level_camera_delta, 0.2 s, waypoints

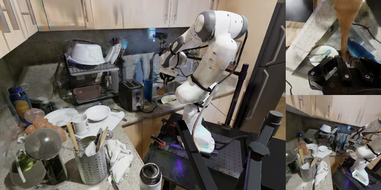R 190 483 1158, -10 97 24, -92 -18 35, 19. Camera 818, 0 46 89, 100 0 0

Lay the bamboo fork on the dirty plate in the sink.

R559546558509543509482
